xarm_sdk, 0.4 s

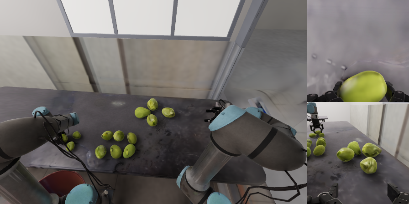R 531 -352 191, 29 83 -47, 95 -32 1, 87. L 374 670 24, -1 0 -100, 92 39 -1, 77. Camera -102 -17 949, 70 4 -71, 6 -100 1
right.set_servo_cartesian([531.5, -352.0, 191.2, 179.3, -61.8, 71.7])
right.set_gripper_position(848)
left.set_servo_cartesian([373.6, 670.5, 23.5, -179.6, -0.1, 112.9])
left.set_gripper_position(747)

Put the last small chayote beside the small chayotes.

right.set_servo_cartesian([531.5, -352.0, 191.3, 179.3, -61.8, 71.7])
left.set_servo_cartesian([373.6, 670.5, 20.5, -179.6, -0.1, 112.9])
left.set_gripper_position(353)
